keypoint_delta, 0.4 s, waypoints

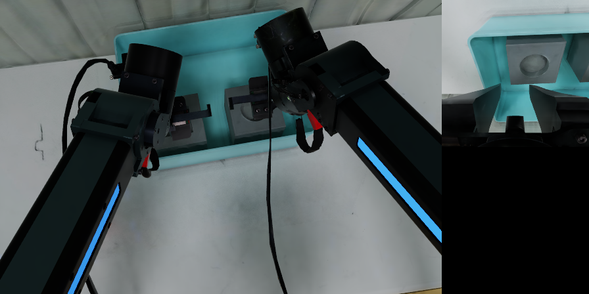R 94 613 263, -5 94 35, -99 -1 -14, 38. L -105 618 221, -8 93 36, -98 -1 -19, 36. Camera 760, 0 96 28, 100 0 0

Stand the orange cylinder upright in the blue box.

R546494473507499498506502499 L462510442488490523515490523
